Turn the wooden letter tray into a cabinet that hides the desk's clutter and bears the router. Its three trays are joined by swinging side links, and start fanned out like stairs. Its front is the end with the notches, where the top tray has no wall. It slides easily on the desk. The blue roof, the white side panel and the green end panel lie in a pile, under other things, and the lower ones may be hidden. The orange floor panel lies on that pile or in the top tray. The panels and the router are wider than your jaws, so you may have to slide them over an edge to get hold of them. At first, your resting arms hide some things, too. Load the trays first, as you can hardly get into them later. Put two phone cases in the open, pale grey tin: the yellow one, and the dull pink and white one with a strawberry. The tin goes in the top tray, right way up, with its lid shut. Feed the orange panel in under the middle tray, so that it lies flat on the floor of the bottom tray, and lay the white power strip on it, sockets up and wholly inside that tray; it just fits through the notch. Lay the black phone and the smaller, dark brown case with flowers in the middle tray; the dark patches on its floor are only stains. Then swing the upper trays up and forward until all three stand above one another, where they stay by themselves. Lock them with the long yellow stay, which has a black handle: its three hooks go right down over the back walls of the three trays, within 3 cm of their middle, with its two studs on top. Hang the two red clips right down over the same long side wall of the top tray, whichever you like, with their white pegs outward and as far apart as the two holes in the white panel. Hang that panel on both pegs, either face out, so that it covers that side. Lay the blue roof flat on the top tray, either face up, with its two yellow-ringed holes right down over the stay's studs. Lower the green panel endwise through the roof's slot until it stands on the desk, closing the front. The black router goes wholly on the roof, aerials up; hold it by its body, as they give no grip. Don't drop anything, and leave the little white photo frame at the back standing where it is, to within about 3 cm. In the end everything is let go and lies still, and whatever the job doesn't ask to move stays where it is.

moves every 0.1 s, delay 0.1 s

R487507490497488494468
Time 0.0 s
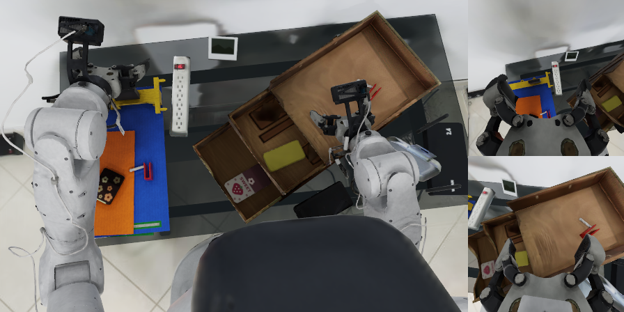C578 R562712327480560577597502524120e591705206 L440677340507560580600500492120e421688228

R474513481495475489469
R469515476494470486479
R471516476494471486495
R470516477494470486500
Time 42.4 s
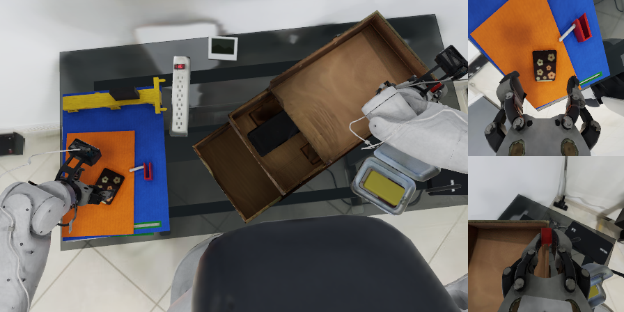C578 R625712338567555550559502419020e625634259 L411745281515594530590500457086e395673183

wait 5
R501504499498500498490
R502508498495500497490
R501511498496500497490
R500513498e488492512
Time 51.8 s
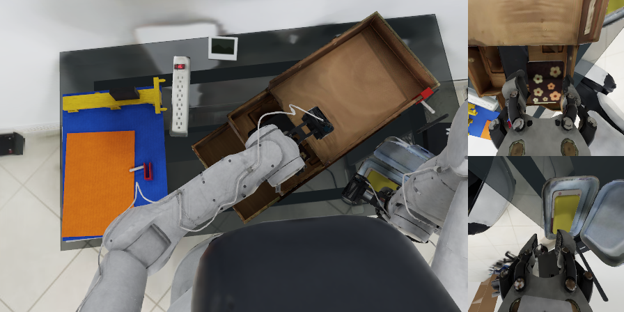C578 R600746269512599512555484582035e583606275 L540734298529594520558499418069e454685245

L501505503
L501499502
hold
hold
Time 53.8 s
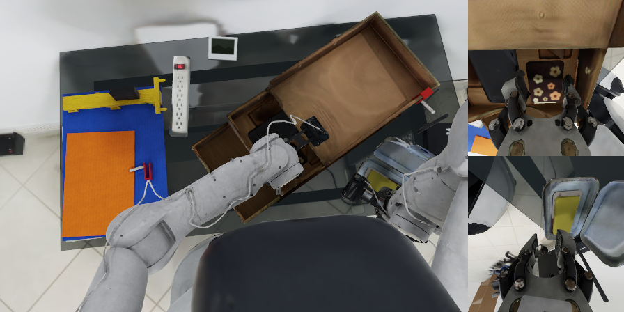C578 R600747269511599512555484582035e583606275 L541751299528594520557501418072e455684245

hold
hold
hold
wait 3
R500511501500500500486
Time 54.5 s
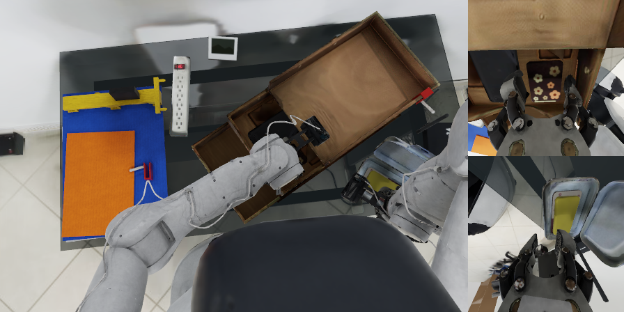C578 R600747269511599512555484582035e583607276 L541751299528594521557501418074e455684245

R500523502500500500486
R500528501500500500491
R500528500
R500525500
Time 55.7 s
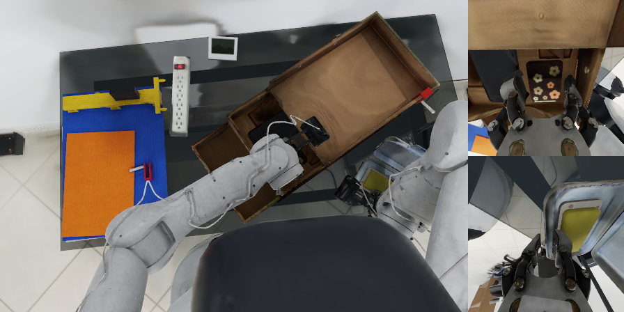C578 R600763270511599512555483582022e587624280 L541751299528594521557501418074e455684245

R499500500500500500477
R499500500500500500477
R500500500500500500488
R500500499499500500494
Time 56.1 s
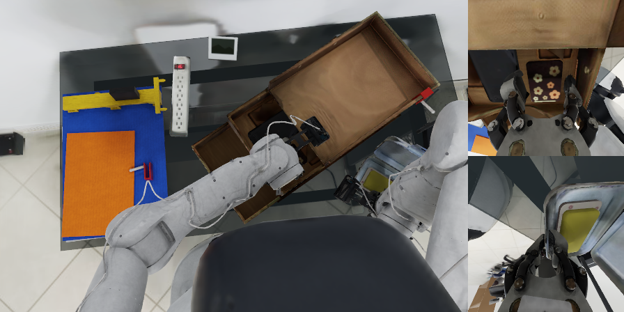C578 R600763270512599513555483582006e587624280 L541751299528594521557501418074e455684245

R500500499499500500494
R500500500500500500494
hold
hold
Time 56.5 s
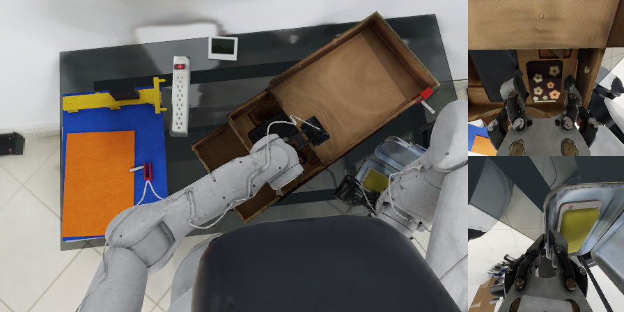C578 R600763270512599512555483582006e587623280 L541751299528594521557501418074e454684245

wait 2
R500492499 L500481500
R499483499 L500462500
R499466497 L495455504500501499500
R498453495 L487460505500502500500
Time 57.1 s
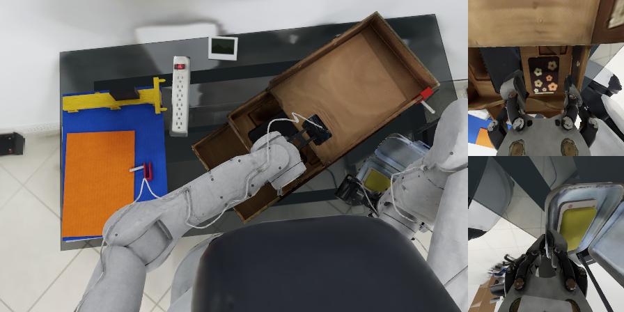C578 R600759270511599512555484582004e586618279 L540743298527594520557501418074e452682247

R498446495 L465480507499504503500e470484515
R497446496e495442472 L451493508498506505500e460482513
R497442498e493437462 L435504512498507508500
R496438500501502500496 L434505510497508508500
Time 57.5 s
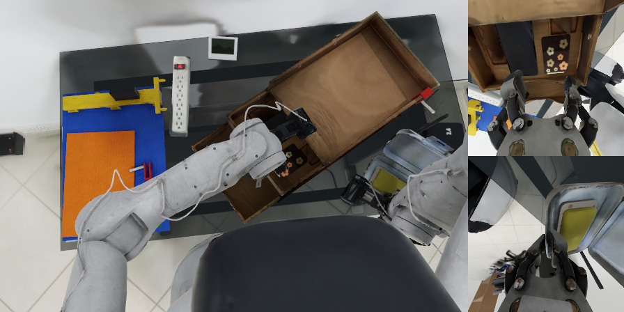C578 R598739267511599511555485582004e583598270 L525736299524596514551500414074e441677250

R492443514502506499496 L431506510497507508500
R488450528502509498496 L430505511497507507500e456475502
R478458546503510499496 L430505510497507507500e458470503
R472462557503511500496e491481473 L428505512498507509500
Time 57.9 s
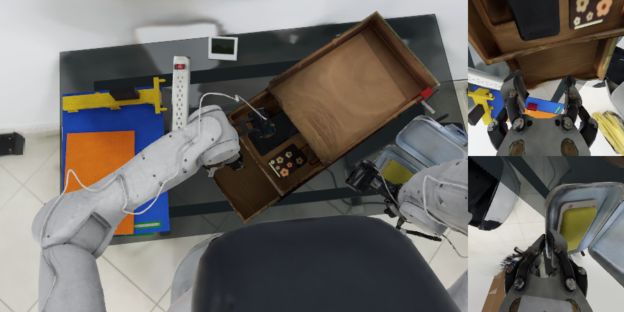C578 R594718271513599508563485576004e577578253 L497740301515599506541500409074e425671250

R467470566503510500496e494493490 L431506509497507508500
R465477568503509500496 L431507509497507508500
R464485567502509500496 L429507510497506508500e475475497
R465491566501509500496 L431507509496506508500e478473498
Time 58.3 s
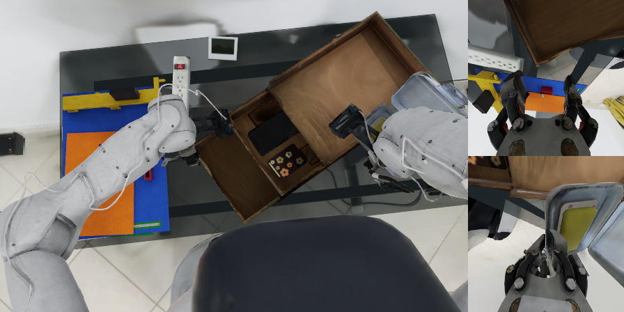C578 R581707295515599508575483564004e574576250 L470743303504600501530499405074e412663247

R464499566500510500496e493527534 L428505511497507509500
R464505566500511500496e495534538 L430506510497507508500
R465519560501513501496 L429507509497507508500
R469530555501514501496 L429507509496506508500e490484499
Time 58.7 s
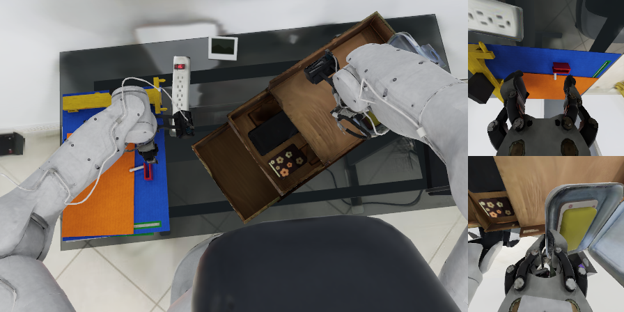C578 R567707321516598506585483551004e569586262 L441746305492600496518497402074e405656246

R480539534499510500496 L430507509496506508500e493484501
R489542518500505500496 L428505510497507509500
R496527504e504523513 L431506508497506508500
R499510501e506509505 L433506507497506508500
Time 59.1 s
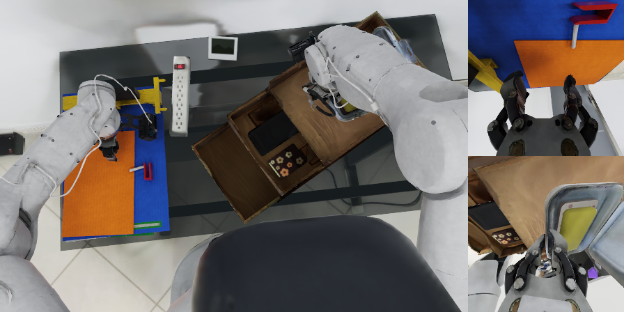C578 R559721333517598505590483540004e565602274 L414750307482598491508493401074e403650246

L450509508498504507500
L470515505499502505500e517499514
L492512502
L497504500
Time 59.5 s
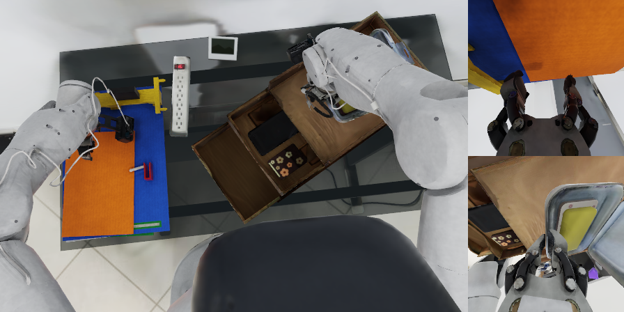C578 R559722333517598505590483540004e566604275 L398755308475596490504491401074e408643253

hold
L501499502
L501499502
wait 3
R500513500
R500525500
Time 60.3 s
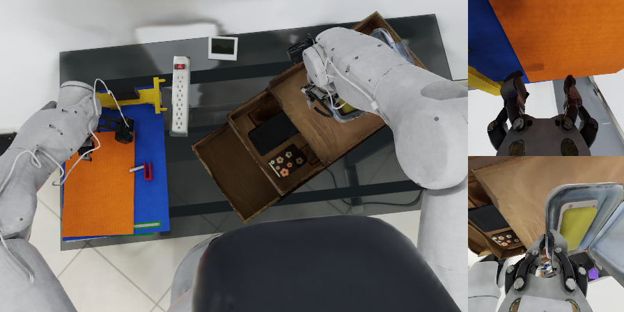C578 R559722334516599505590483540004e566605275 L397755309475596490504490401074e409643253

R501528498
R501524499
R501517500
R501513500
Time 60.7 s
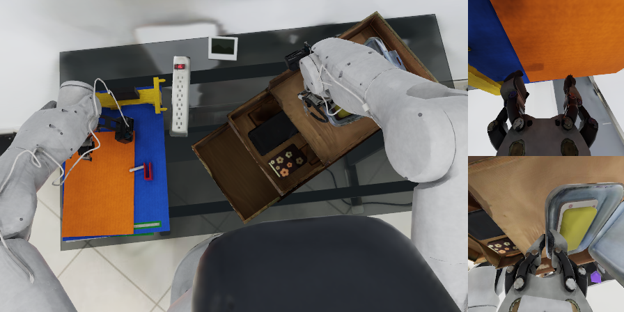C578 R559732333516599504590483539004e566611278 L397755309475596490504491401074e409643253

R500508500e504507503
R500504499e505504502
R499502498
R499501498
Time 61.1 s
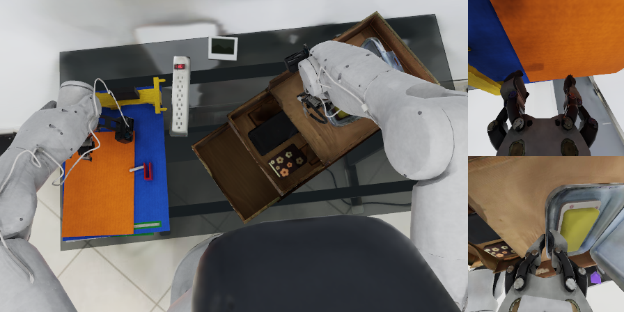C578 R559734334517598505590482540004e566613279 L397755309475596490504491401074e409643253

R499501498
R499501499
R499501499
R499501498
R499501498
R499501498
R499501498
R499501499
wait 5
R499500499499500500516
R499499499499500500516
R499499500500500500513
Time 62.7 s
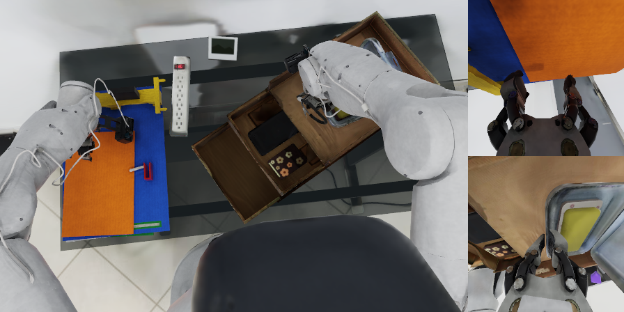C578 R559734333517598504590483540011e566613279 L397755309475596490504491401074e409643253

hold
hold
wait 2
R501478501
R501457501
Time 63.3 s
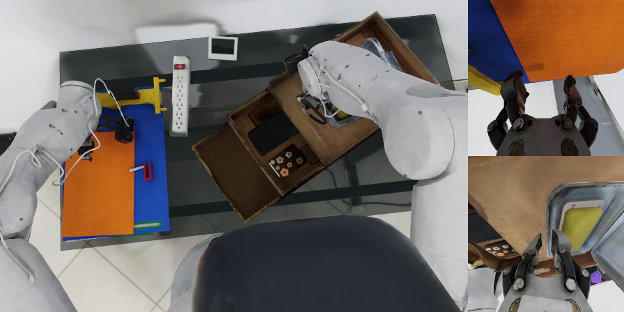C578 R559733333517599503590483540018e567612278 L397755309475596490504491401074e409643253

R505444507501500501500
R510444508501500502500e522469485
R525443513500501503500e534475486
R534442517499501506500
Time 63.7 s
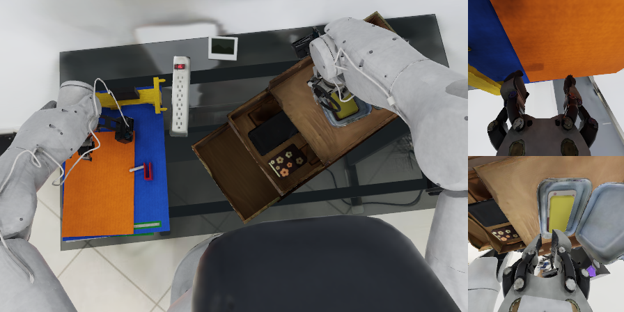C578 R562713334516599503590485541018e572601273 L397755309475596490504491401074e409643253

R547447524499501506500
R556453527500501504500
R563466529500502504500
R565476530499502505500e533530508
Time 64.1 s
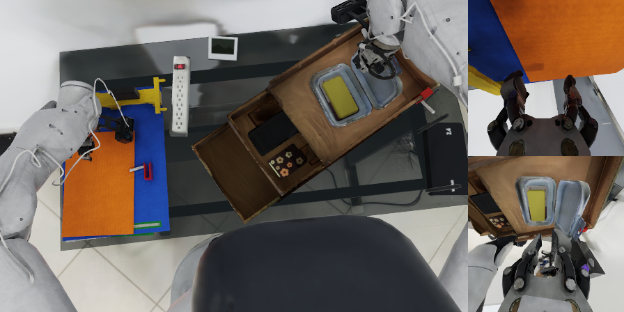C578 R579694343508600500591493542018e585599271 L397755309475596490504491401074e409643253

R560502525498502505500e527545515
R548524521498502506500
R527540511498501503500
R514546505
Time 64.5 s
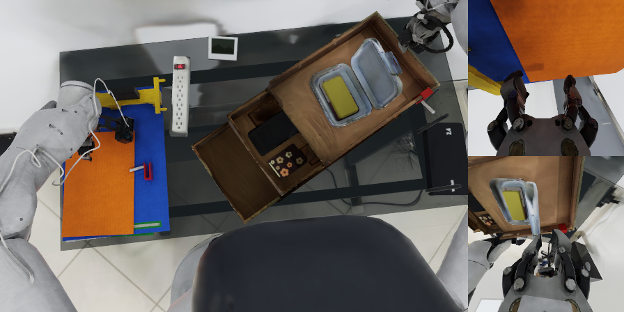C578 R601697353500600497592501540018e593615276 L397755309475596490504491401074e409643253

R501539499
R497530496
R486509492
R477494487
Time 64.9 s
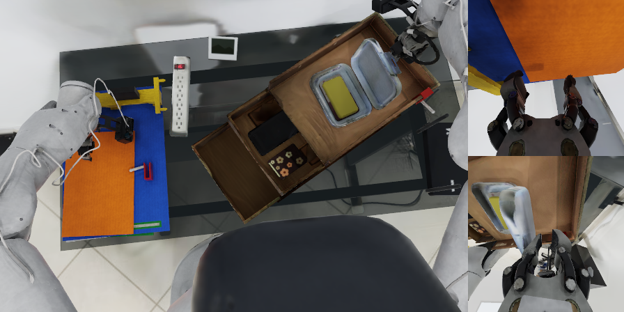C578 R600708353500600497592501540018e593620278 L397755309475596490504491401074e409643253

R469487487
R468490486e503477491
R468499485e504484493
R465503486
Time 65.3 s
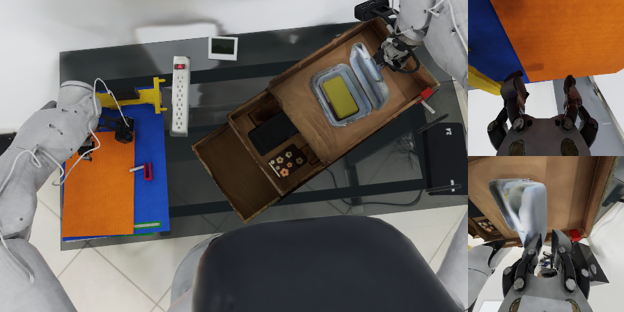C578 R589706347501600497592500540018e593612275 L397755309475596490504491401074e409643253

R468510486
R470514487
R473521488
R476525489
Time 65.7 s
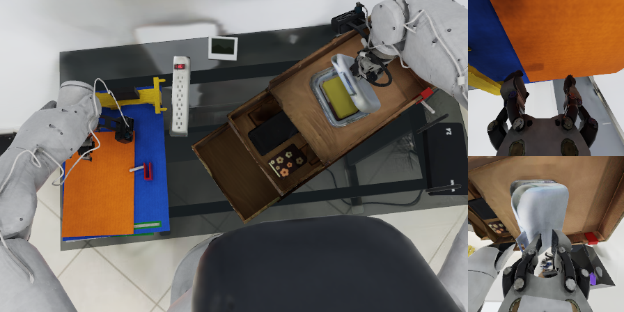C578 R575711341500600497592501540018e591609275 L397755309475596490504491401074e409643253

R482528490
R486529491e500516506
R492523495e503515505
R495517496
